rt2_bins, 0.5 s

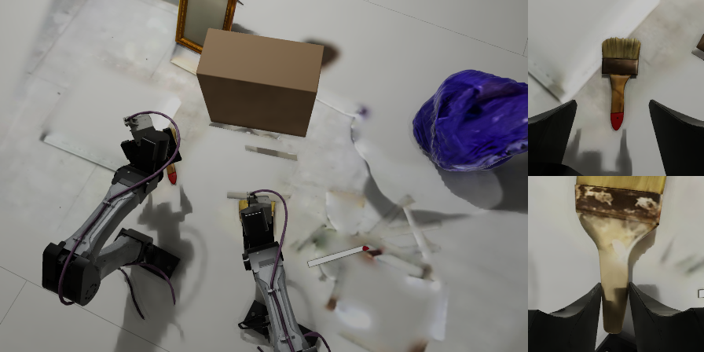R 183 -59 97, 33 27 -91, 52 -85 -6, 32. L 274 324 142, 54 55 -64, 72 -70 0, 86. Camera 66 -144 1178, 26 14 -95, 46 -89 0

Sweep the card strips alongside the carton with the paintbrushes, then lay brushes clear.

0 172 152 126 124 132 114 255 128 128 128 128 128 128 1
